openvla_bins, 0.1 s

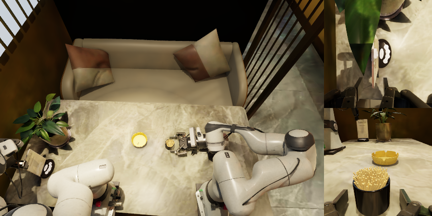R 51 234 1217, -98 11 17, 0 -84 55, 88. L -701 294 950, -2 47 88, 100 3 0, 40. Camera 1165, 1 -54 -84

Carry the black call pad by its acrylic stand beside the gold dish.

134 125 123 128 128 128 255 128 129 130 128 128 128 117
